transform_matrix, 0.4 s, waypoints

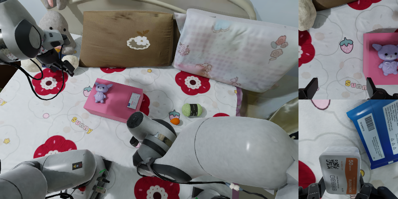R 179 -20 49, -13 -36 -92, 97 -25 -4, 60. L 384 527 265, -1 1 -100, -3 -100 -1, 89. Camera 104 23 867, 39 10 -92, 26 -97 0
right matrix: 0.216 0.968 -0.132 0.179 0.898 -0.250 -0.363 -0.020 -0.384 -0.040 -0.922 0.049; gripper: 0.060
left matrix: 1.000 -0.025 -0.009 0.384 -0.025 -1.000 0.007 0.527 -0.009 -0.007 -1.000 0.265; gripper: 0.089

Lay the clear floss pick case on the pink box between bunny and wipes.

right matrix: 0.629 0.721 -0.292 0.241 0.671 -0.693 -0.264 0.079 -0.393 -0.030 -0.919 0.147; gripper: 0.020
left matrix: 1.000 -0.025 -0.009 0.384 -0.025 -1.000 0.006 0.527 -0.010 -0.006 -1.000 0.265; gripper: 0.090
